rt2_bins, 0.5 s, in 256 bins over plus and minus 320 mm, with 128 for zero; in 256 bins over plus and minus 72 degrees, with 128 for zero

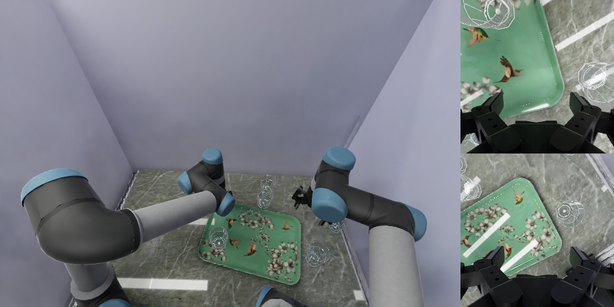R 327 -298 301, -3 1 -100, -65 -76 1, 85. L 481 40 125, -4 -7 -100, 48 87 -8, 85. Camera -56 -27 980, 71 2 -71, 5 -100 1

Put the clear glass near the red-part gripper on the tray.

0 128 128 128 128 128 128 0 136 132 122 149 138 111 1
